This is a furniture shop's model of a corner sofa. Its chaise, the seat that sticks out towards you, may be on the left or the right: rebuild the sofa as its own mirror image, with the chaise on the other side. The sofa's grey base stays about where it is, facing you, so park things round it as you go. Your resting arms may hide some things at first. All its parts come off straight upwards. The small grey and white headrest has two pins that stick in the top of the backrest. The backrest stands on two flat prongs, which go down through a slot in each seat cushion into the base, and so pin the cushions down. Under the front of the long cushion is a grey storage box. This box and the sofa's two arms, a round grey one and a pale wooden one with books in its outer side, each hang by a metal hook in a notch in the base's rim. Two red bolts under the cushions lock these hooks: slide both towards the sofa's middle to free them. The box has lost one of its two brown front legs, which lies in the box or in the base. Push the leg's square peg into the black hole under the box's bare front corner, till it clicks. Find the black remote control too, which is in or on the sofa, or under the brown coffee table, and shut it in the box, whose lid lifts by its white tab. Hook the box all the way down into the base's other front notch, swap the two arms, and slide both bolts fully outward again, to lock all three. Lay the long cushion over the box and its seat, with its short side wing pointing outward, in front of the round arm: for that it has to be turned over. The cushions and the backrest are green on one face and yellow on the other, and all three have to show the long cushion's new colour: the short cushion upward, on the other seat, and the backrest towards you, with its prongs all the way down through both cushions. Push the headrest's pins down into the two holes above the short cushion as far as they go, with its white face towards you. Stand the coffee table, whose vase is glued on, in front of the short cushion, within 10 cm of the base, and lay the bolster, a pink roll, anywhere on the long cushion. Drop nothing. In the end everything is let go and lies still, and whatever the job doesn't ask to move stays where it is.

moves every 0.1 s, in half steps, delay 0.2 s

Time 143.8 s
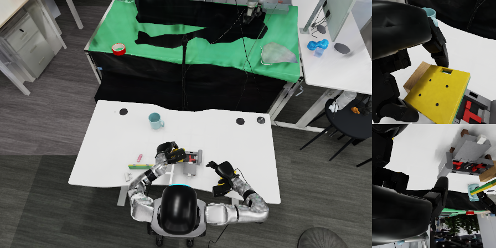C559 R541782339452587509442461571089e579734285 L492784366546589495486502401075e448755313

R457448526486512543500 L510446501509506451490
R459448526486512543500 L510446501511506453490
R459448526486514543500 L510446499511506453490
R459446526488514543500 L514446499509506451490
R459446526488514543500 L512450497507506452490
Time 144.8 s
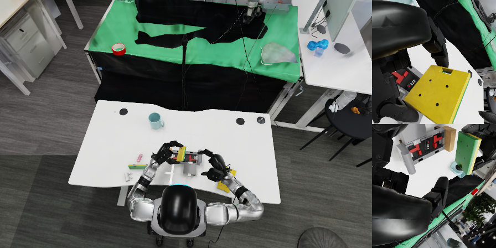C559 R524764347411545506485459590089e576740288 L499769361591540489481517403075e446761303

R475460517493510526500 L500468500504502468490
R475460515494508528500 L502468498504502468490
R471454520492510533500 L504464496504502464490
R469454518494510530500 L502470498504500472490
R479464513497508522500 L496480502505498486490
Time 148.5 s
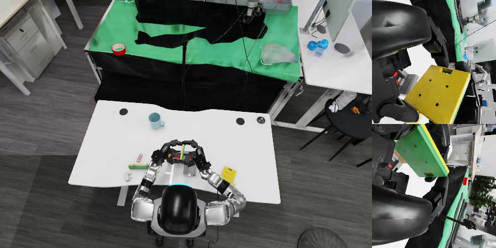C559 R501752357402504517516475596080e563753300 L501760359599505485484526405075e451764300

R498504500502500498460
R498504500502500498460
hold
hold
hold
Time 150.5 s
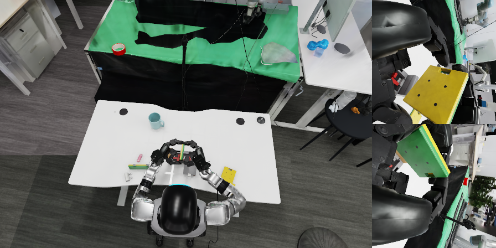C559 R501752357402505517516474595076e563753300 L499759360599505485484526405090e450764300

R514514503495500488490 L453518515507504522500
R528526504493500476490 L473526516512506531500
R541538508490500465490 L495544518514508539500
R544542507488502461490 L505558518512508541500
R549542509488502457490 L511564517512508541500
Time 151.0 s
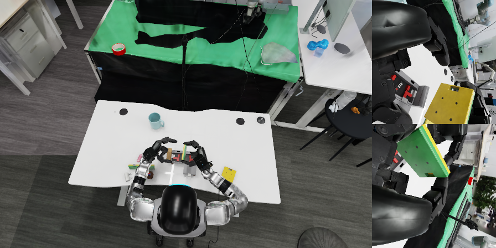C559 R504755358403514517513475596076e565751299 L489762363597519482478529407090e445760303

R552544507488504457490 L515566515512508543500
R552546507487504455490 L515562515512508539500
R552550505487504455490 L511558515510506537500
R554550507487504453490 L507538510505504524500
R557550509487504453490 L500520504503502512500
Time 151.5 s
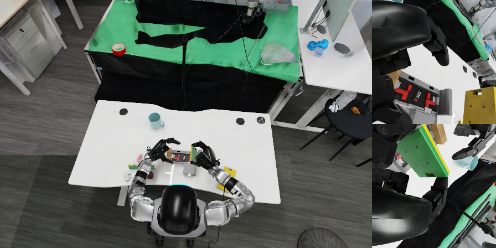C559 R515764359412545516508480598076e571744300 L492774366585549480463529412090e447758309

R559552509487506453490 L500506502
R561556509487506453490
R559556509489508453490 L500498504
R557556509489508451490 L500498504
R555558509489508449490
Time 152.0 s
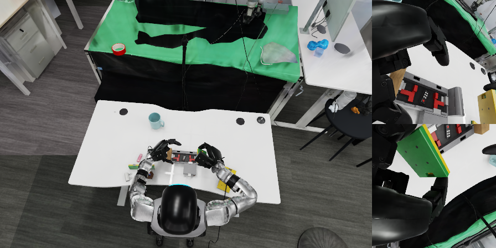C559 R525773360431572512504487599076e572740302 L492778367581555479459527413090e448757311

R553558509489508451490
R553560509489508451490
R550560507489508451490
R546562507491508448490
R546562507491510448490
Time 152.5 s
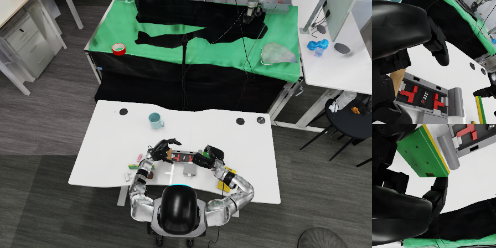C559 R533785361459591507503494600076e569740307 L493778367581556479459527413090e449757312

R544564507491510446490
R543562510493510448490
R537542508496508462490
R537534508498508466490
R531530508498506470490
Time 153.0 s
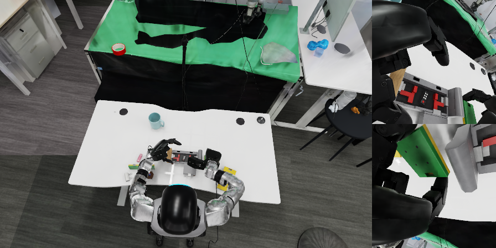C559 R537799361489599499505501600076e560744313 L493778367581556479459527413090e449757312

R523532509498504470490
R527524509499504474490
R527518509501504480490
R524514507501504486490
R518514507501502488490
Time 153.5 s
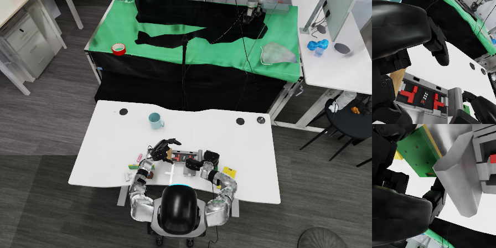C559 R539806361504600496508504600076e553748315 L493778367581556479459527413090e449757312

R514516503501500490490
R516516503501500490490
R518512503502500492490
R516510503504500492490
R514506503504500492490
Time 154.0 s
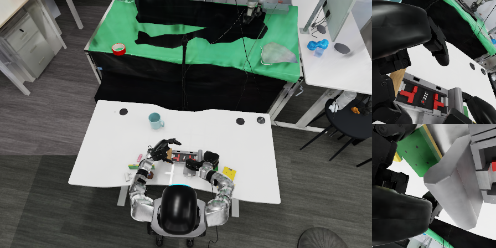C559 R540809362507600496509504600076e550749315 L493778367581556479459527413090e449757312

R514502503502500492490
R514500501502500494490
R512500501502500494490
R512500501502500494490
R512500501500500492490
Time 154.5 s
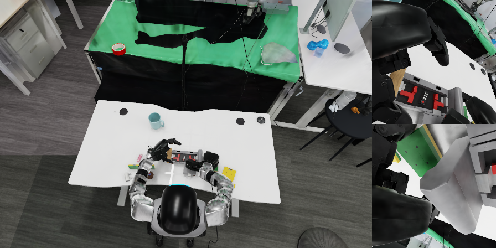C559 R540810362507600497509503600076e550750315 L493778367581556479459527413090e449757312

R510500501500500494490
R508500500
R506500500
R506500500
R506500500
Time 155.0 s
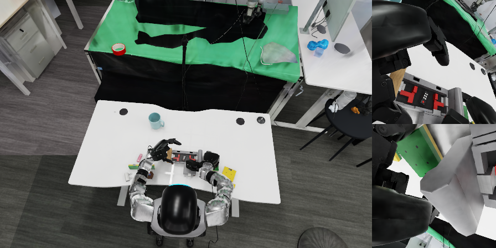C559 R541810362509600497508502600076e549750315 L493778367581556479459527413090e449757312

R504500500
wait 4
R500500500500500500523
R500500500500500500523
R500500500500500500520
R496500500500500502512
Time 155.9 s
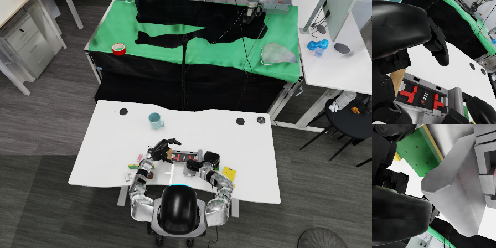C559 R542810362510599497509503600078e550750315 L493778367581556479459527413090e449757312

R494500500500498502509
R494500500500498502507
R494500500500498502506
R496500500500500500505
R498500500500500500505
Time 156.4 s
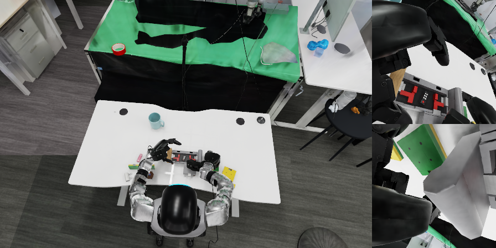C559 R542810362510599496509503600088e550750315 L493778367581556479459527413090e448757312

R488486505502496504505 L486494505498496498500
R482472507504492506505 L472486510496494496500
R490458503502496502500 L461482514496492494500
R502450498500504498500 L457482514494490494500
R498434500500490496500 L471488510496494496500
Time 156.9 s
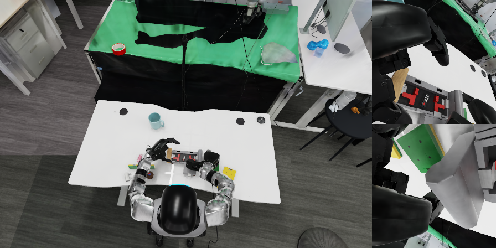C559 R541807363509600498506502600089e551748315 L490777368582555481461527412090e448756312

R492424502502474496500 L484492505
R486448501502474498500 L496498500
R476460499502470498493 L496500500
R472454504504466498493 L496500500
R469446510506458496484 L496500500
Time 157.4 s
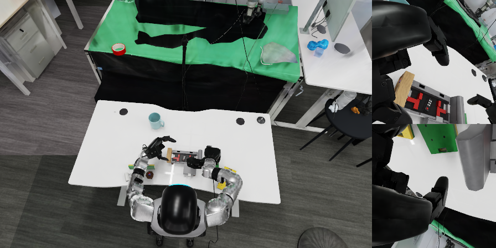C559 R541795363512599500495501600089e558740317 L486775370583553482464526410090e446755312

R462454504506456496485
R458468502506454496478
R456474504506456496484
R452482507506456494478
R450486507506456494484
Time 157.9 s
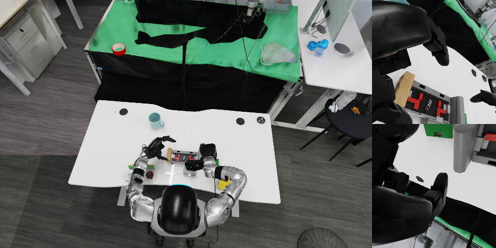C559 R534785365514599507465498594068e561732318 L485775370583552482464526410090e446755312

R448496505506456494478
R448502507506456494484
R448508509508458494478
R447510511508458494484
R445516513508458494486
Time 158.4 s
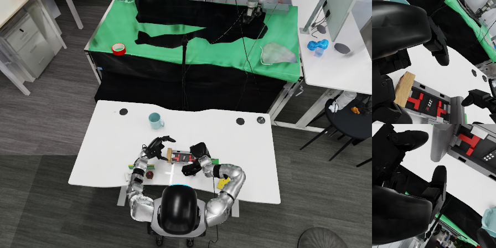C559 R523785365515598515436498577038e558729321 L485775370583552482465526410090e446755312

R447520517508460494493
R469512514506474496500
R475512515506478496500
R475512513506478498500
R473512516506478498500
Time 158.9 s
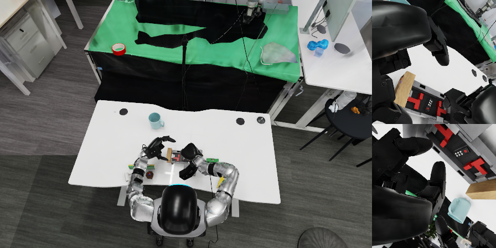C559 R512789366514597522417500555023e552732324 L485775370583552482465526410090e446755312

R483508513504484498500
R487508511502488498500
R487508511502488500500
R487508511502490500500
R486508509502490500500
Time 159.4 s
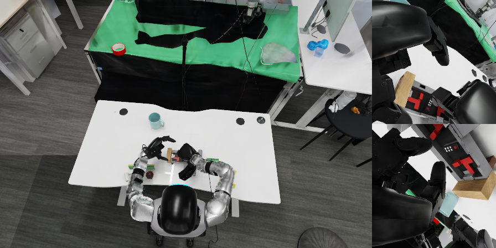C559 R507792367513596526409501542023e548733325 L485775370583552482465526410090e446755312

R489508511502490498500
R491508511502490498500
R492504508
R500500506
R500498504
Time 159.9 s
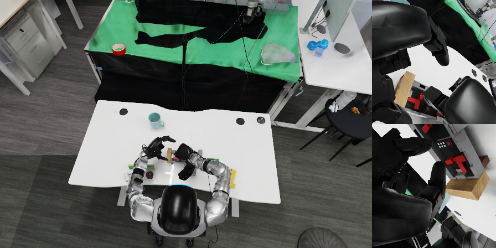C559 R504795369512595527406502534023e545735325 L485775370583552482465526410090e446755312

R500498504
R500498504
R500498504
R500498504
R500496504
R498498502
hold
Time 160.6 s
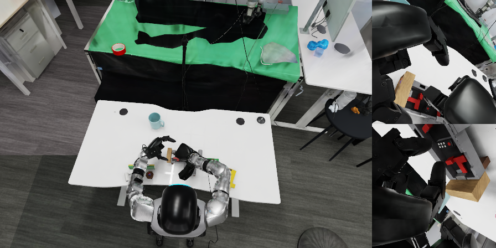C559 R504795369512595528406502533023e544735325 L485775370583552482465526410090e446755312

hold
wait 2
R500512500500504502500
R500524500500506502500
R502526502500506500500
R504516506502506500500
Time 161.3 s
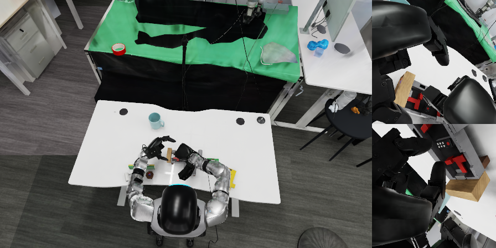C559 R504796369512595527406502534023e544736325 L485775370583552482465526410090e446755312

R504512506
R502514502
R502516502
R504518502
R504518502
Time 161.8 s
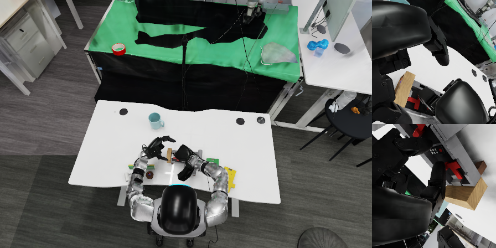C559 R504800369512595527407501537023e542739324 L485775370583552482465526410090e446755312

R504512502
R506510498500500496480
R508510496498500494480
R506508496498500496489
R506506498500500496492
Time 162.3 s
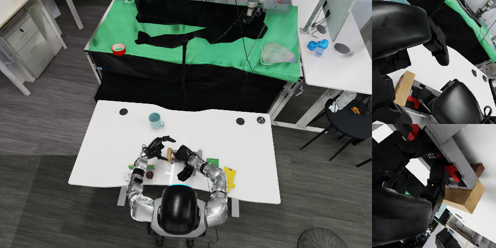C559 R504802370510595528407499537013e540741323 L485775370583552482465526410090e446755312

R506506498500500496492
R506506498500500496492
R506506496
R504506496
R504504498
R504504498
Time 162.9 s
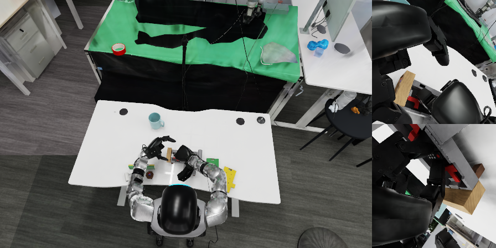C559 R504802370511595529407499537011e540741323 L485775370583552482465526410090e446755312

R504504496
R504504498
R504504498
R504504498
R504504498
R504504498
R504504498
R504504498
R502504498
R496490496498498502492
R490476493498494504492
R491456490498496502492
R494438496502500502492
R503434480498500500492
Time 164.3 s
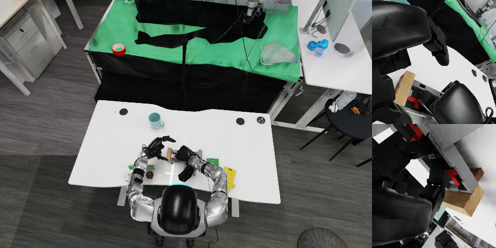C559 R505801368513596526407503536011e542740323 L485775370583552482465526410090e446755312

R509444455494498498492
R513450447492496498492
R513466443494492502492
R525478446496492504492
R535484446500494504492
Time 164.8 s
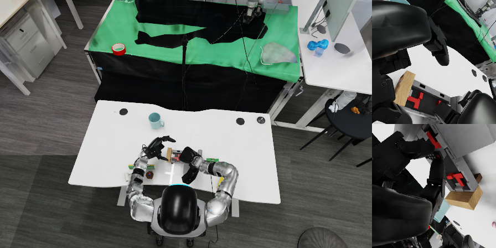C559 R512793360520596518408512538011e553731323 L485775370583552482465526410090e446755312

R516486463502494504492
R516496469504492508492
R528504470506492508492
R546510463509492510492
R523502475509492510492
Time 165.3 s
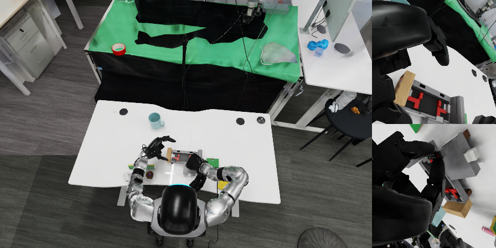C559 R523793350522597515408515536011e562728318 L485775370583552482465526410090e446755312

R519510485511492511492
R522516491513492511492
R532520494515494509492
R524514501515494509492
R516510503513494509492
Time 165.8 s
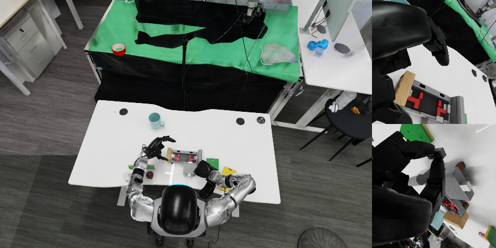C559 R533799343519597518407511535011e569730312 L485775370583552482465526410090e446755312

R510508505511496509492
R506506508510496507492
R503504510510496507492
R501502510510496507492
R501504510508496508492
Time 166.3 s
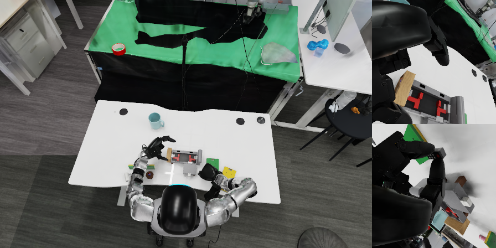C559 R538803342516596523406507534011e570732309 L485775370583552482465526410090e446755312

R501502510508496508492
R499502510508496508492
R494498508508496508492
R490494509506496508492
R489490511506498508492
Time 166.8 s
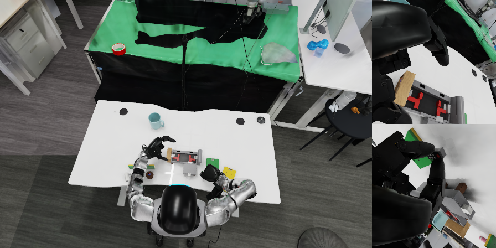C559 R541806342515596526406505533011e570734309 L485775370583552482465526410090e446755312

R488490509504498506492
R488490509506498506492
R488490509506498506492
R488490509504498506492
R492494504
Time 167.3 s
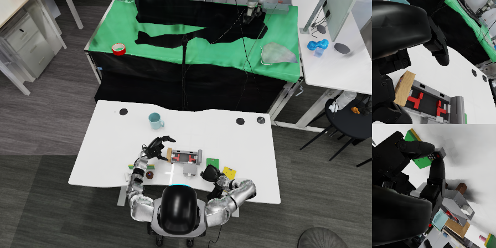C559 R541806343513595527406504533011e570735308 L485775370583552482465526410090e446755312

R494496502
R496498502
hold
hold
hold
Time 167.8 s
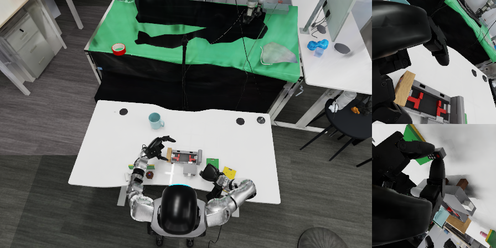C559 R539805343511595528405502532011e570735309 L485775370583552482465526410090e446755312

hold
R502508500502500500492
R502516500
R504520500504500498492
R504518500
R504516502
R504516500
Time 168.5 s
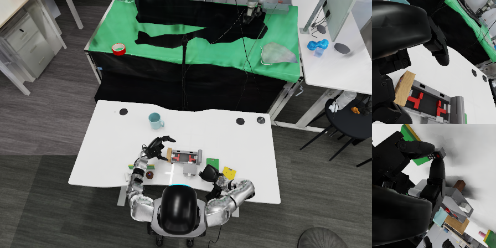C559 R539807343511595529405501532011e569737309 L485775370583552482465526410090e446755312

R506518500
R504514498
R504508498
R504504498
R504504498
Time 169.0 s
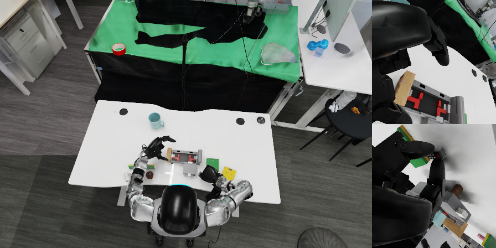C559 R539810344511595531405501531011e568739309 L485775370583552482465526410090e446755312

R504504496
R502504496
R502504496
R502504496
R502502498
R502502498
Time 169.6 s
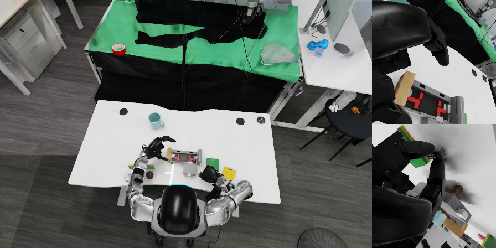C559 R539810344511594531405501531011e568739309 L485775370583552482465526410091e446755312

R502502498
R502502498
R502502498
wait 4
R502502498500500500514
R502502498500500500511
R502502498500500500508
R500500500502500500505
R498498502502500500505
R498496504502500502505
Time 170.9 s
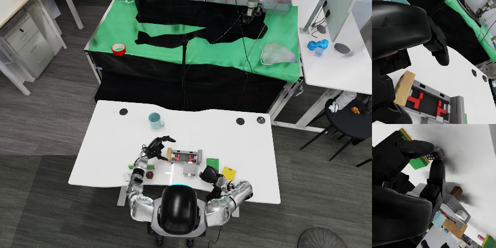C559 R540810343512595530405502532013e568739309 L485775370583552482465526410091e446755311

R494482504502498504505 L501498484496502500500
R488466505502498506500 L502498466494502500500
R488452503502500506505 L505494442490506499500
R490446503500502504505 L510486427488508499500
R490460503502500502505 L509486447492506498500
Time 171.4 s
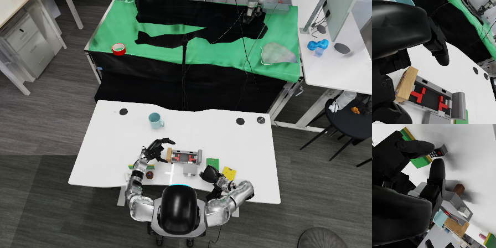C559 R540808343511595530405501532013e569737308 L485776366583552480464523409091e444757308

R482466503503510514506 L510486457494506498500
R476468501503520526506 L508492459494504498500
R472466504502530534511 L504496468494504498500
R466468504502530538511 L503494486
R462472504502530538515
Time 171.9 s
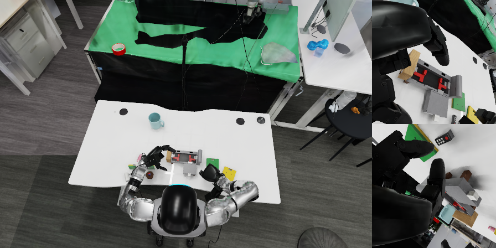C559 R538801342506596528409494540014e572734306 L486774354582551474461517410091e439758299

R460474504504532538513
R456478506504532536516
R450482507504532536514
R450486507504532536517
R450488507504532536514
